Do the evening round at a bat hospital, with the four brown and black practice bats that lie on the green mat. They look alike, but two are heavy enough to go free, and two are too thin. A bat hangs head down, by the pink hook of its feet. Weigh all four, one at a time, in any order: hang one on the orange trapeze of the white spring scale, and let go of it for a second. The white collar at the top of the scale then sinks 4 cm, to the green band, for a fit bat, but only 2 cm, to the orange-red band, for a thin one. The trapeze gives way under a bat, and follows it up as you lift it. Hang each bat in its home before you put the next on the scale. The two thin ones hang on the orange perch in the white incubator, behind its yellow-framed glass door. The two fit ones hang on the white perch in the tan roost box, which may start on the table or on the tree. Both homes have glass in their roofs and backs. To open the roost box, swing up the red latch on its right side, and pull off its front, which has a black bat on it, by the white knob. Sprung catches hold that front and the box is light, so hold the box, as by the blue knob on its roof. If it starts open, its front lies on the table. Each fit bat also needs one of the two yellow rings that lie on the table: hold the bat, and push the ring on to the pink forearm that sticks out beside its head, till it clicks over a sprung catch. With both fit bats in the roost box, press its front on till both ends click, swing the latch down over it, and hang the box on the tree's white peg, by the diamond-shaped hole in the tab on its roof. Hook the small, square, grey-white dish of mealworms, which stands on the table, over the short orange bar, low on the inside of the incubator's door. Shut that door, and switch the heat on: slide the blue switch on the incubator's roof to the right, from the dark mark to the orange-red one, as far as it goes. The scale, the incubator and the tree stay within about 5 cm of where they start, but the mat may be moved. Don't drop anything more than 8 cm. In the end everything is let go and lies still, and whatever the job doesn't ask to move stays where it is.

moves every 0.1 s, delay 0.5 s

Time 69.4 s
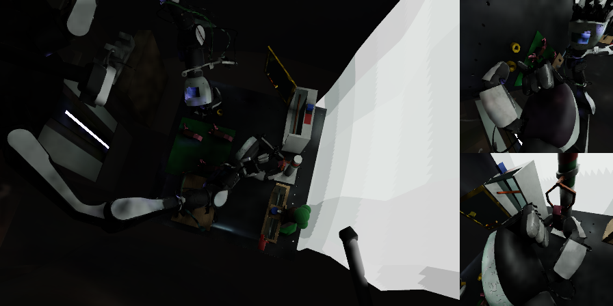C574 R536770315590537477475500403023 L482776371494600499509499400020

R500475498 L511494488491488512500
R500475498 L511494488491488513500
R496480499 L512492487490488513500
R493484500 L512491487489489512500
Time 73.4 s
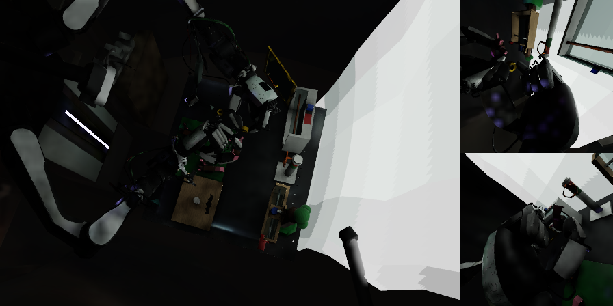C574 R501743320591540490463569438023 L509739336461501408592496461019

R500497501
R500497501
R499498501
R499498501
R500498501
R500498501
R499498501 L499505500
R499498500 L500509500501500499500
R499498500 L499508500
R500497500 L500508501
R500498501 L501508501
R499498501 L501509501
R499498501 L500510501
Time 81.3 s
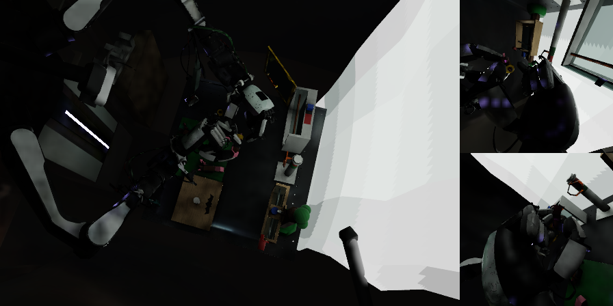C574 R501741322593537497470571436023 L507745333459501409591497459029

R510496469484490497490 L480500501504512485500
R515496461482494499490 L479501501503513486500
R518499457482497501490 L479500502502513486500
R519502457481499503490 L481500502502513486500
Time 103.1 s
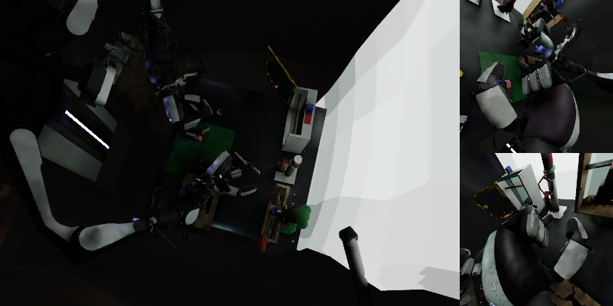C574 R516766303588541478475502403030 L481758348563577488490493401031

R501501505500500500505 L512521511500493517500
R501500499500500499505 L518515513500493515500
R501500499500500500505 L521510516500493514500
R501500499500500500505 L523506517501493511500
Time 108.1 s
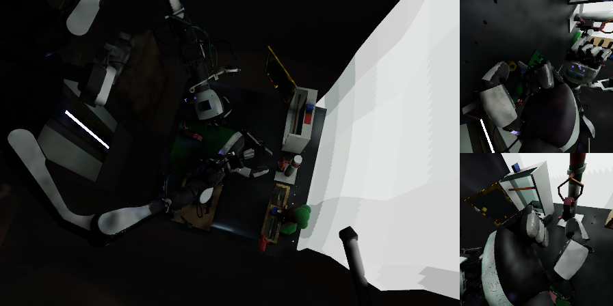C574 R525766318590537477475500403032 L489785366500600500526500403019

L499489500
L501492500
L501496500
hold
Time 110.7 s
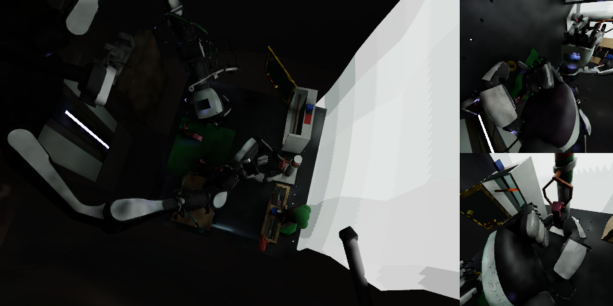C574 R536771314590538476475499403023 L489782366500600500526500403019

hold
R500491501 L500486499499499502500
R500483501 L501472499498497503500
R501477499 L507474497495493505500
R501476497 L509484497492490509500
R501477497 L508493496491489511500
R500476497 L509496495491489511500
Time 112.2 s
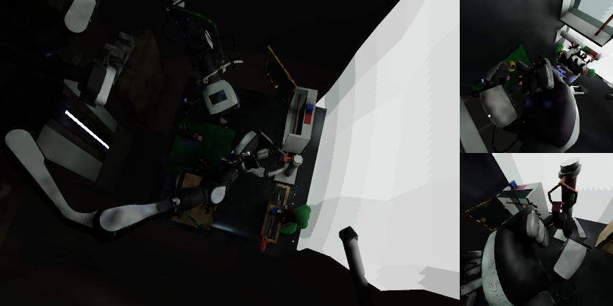C574 R535759316589538476475499403023 L491772362473593475551492415019

R474497505505499501490 L508493494493495507500
R475492503509499500490 L509493494493495506500
R471485504513498498490 L508490491490494508500
R475487503512498498490 L508491493492495507500
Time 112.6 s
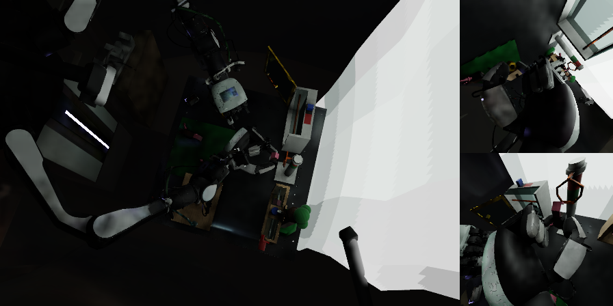C574 R527757318590536476475499403023 L494769357463582457565490424019

R475486501514499499490 L510489493491494508500
R473484498517501499490 L512486491489493510500
R473485495519502497490 L514483491487492511500
R476489492519503497490 L514482491486492510500
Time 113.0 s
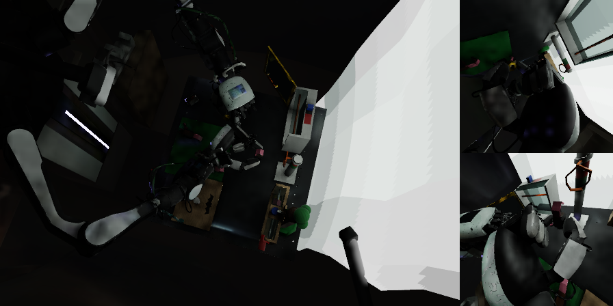C574 R516756321591538482477509403023 L497765354457571444572489432019

R483492490519505498490 L515481492486493510500
R488492491518506498490 L515480492486494511500
R494490496518508498490 L517479493486493510500
R498489502518508498490 L517478494486493510500
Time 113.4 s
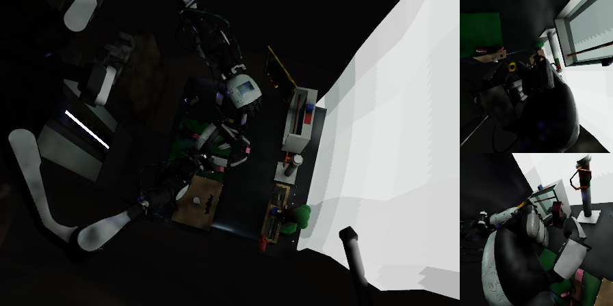C574 R507750322592539491478530407023 L500760351454555430580490440019

R500490508518509500490 L517477495485494510500
R502491510517510500490 L517476495485495509500
R501494510511505500490 L512486497491497505500
R499498508505501500490 L505491491494498503500
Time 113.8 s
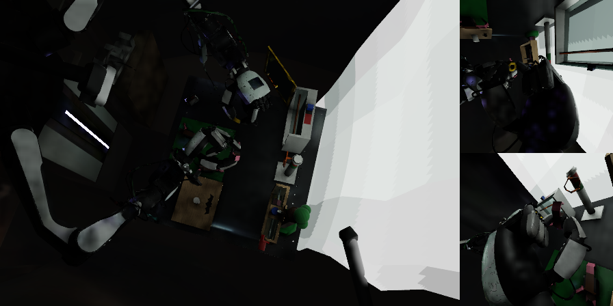C574 R501747318592538493472552419023 L505752348455533417586493450019

R499499504 L501492486494498504500
R499498501 L499491484494498504500
R500498500 L498495489497499502500
L496499490
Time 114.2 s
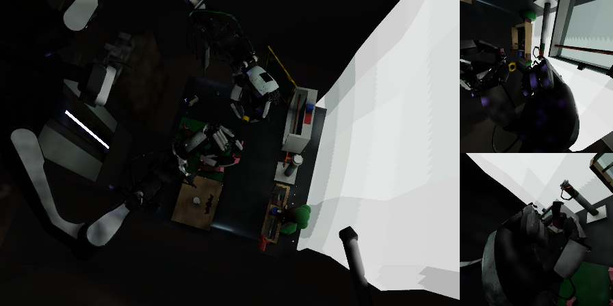C574 R502743319591539488463568436023 L511743346459510409591496458019

R499498500 L496500490
L495500490
R500498500 L495500490
L495500491
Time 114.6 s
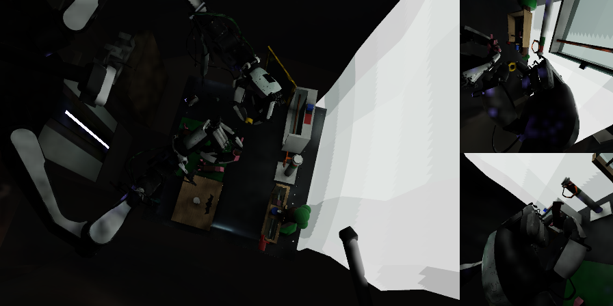C574 R502743320591540489462569438023 L512739342462501408592496462019

L496500491
L496500492
L497500494
L499499497
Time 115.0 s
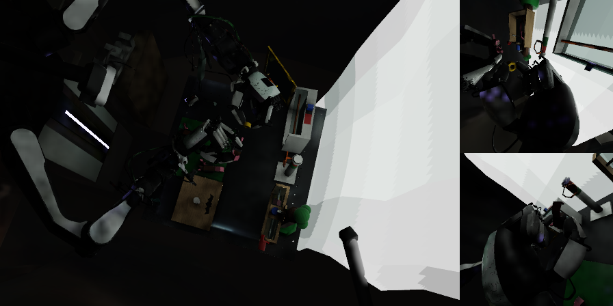C574 R502743320591540489462569438023 L511739339462501408592496462019

hold
hold
hold
hold
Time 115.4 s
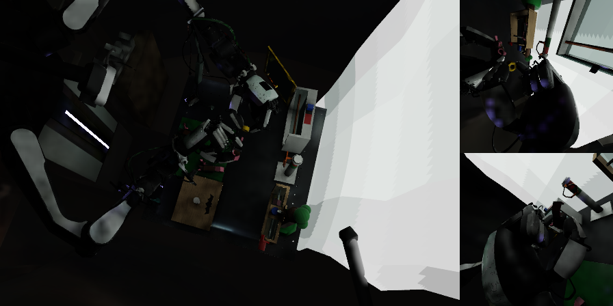C574 R502743320591540489463569438023 L510739336462501408592496462019

L499505498
L498510497499500501500
L497513496
L497515497
L498510496
L497506495
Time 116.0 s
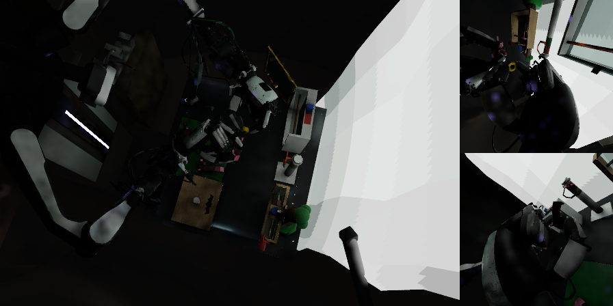C574 R502743320591539489463570439023 L509739336462501408592496462019

L498503495
L497502495
L497501494
L497501494
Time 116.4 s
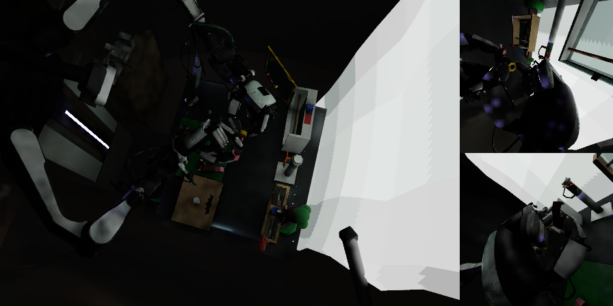C574 R502743320591539489463570439023 L508743334461499408592497461019

L496501493
L496500492
L494500490
L493500489
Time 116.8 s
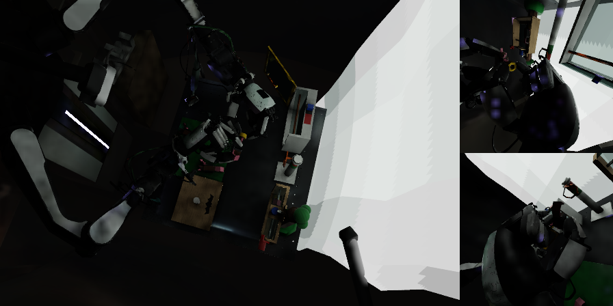C574 R502743320591539489463570439023 L508744333462500408592497462019

R499500502 L492500488
L492500488499501502500
L493500489
L493501489
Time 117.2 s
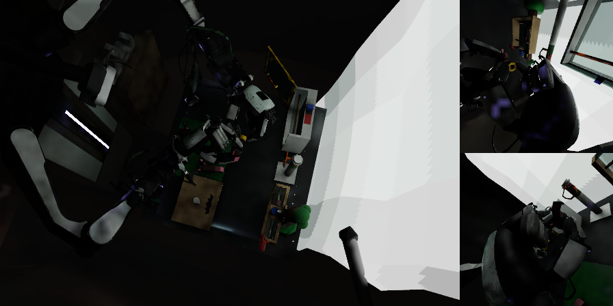C574 R502743319591539488462570439023 L508744331463500407593496463019

R499500502 L493501491
R499500503 L493500492
R499500504 L495500496
R499500504 L496500499
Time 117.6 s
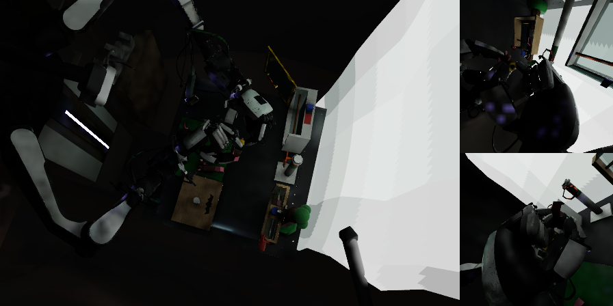C574 R502743319591539488463570439023 L507744328463499407593497463019

R499500504 L496501500
R500501503 L497502502
R500501502 L498502504
L499502503
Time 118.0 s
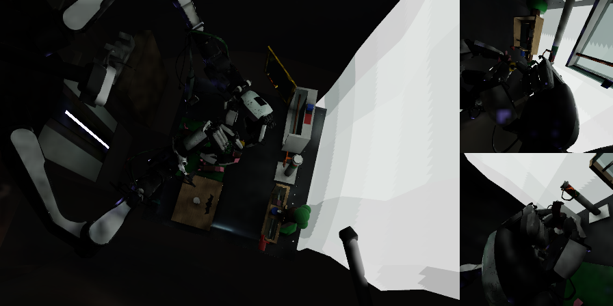C574 R502743319591539488462570439023 L507744327464499407593497464019

hold
hold
hold
hold
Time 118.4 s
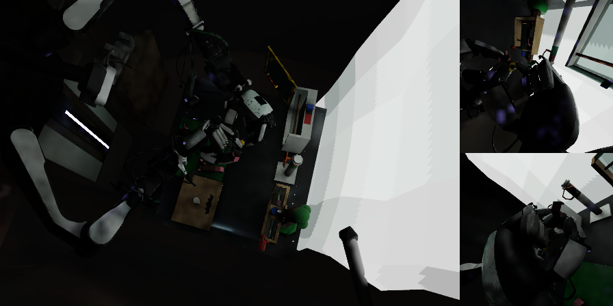C574 R502743320591539489463570439023 L506744328463499407593498463019

L499500500500500500519
L500500500500500500519
L500500500500500500512
R500500498 L500500500501500500508
R501499497 L500500501501500500506
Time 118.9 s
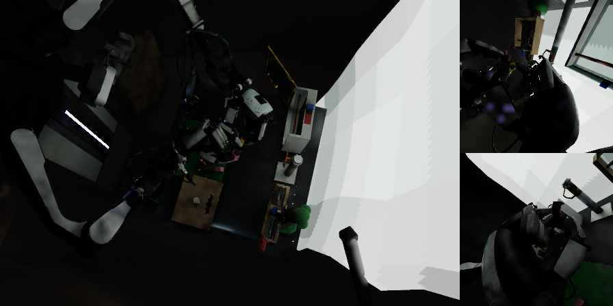C574 R502743320591539489463570438023 L506744329462499407593498462019

R501500497 L500500501500500500505
R500500497 L504500508500500499505
R501500497 L507500515
R506498497495494499490 L510501521
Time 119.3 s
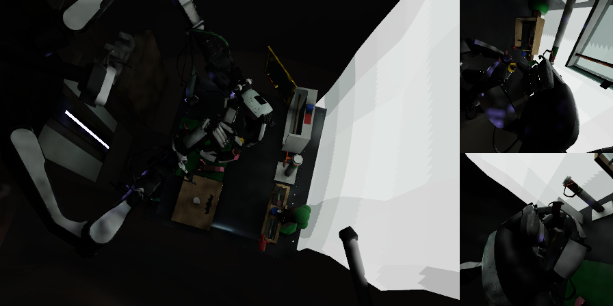C574 R501743321591540490463570438023 L506744328462499407593498462027

R512495496490488497490 L513501525
R516496485485489497490 L512501529502500497500
R517499475483492498490 L510501532503502495500
R516505469481494501490 L498500522505507491500
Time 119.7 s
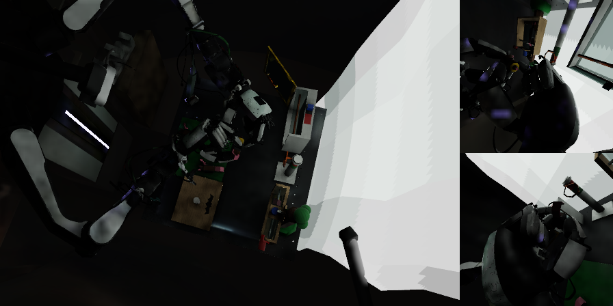C574 R501743321591539490463570438023 L505744328460498408592498460028

R516508465480496501490 L486500510506511488500
R516510458480499503490 L479499502504513487500
R516512454480501504490 L475500499504513488500
R511506465487502502490 L484499500502508493500
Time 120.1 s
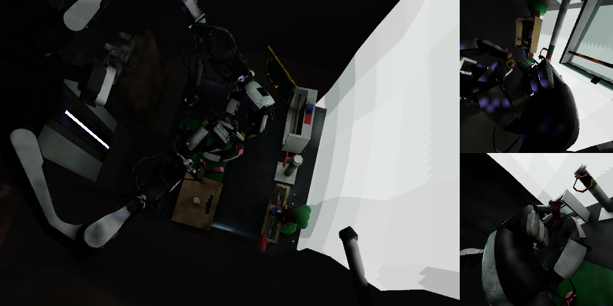C574 R504743323592539503476562426023 L507744336458498409591497458029

R510504464489503501490 L487499500502507494500
R509507462488503503490 L486501501503509492500
R509508463487504504490 L486501502503509492500
R509506457487506503490 L487502501502508493500
